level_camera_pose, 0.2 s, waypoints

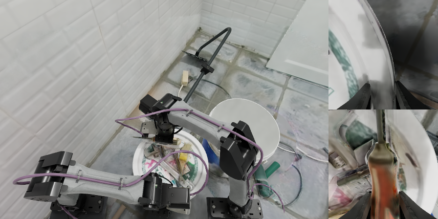R 16 746 339, 2 100 1, 14 -1 99, 27. L 15 789 115, 17 98 8, -17 11 -98, 23. Camera 1077, 1 84 55, 100 -2 0
R504687335502600501514499599027 L504697279517598508483511402023

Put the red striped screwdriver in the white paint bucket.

R505674334502600500514499599000 L504697279518598509483513402000
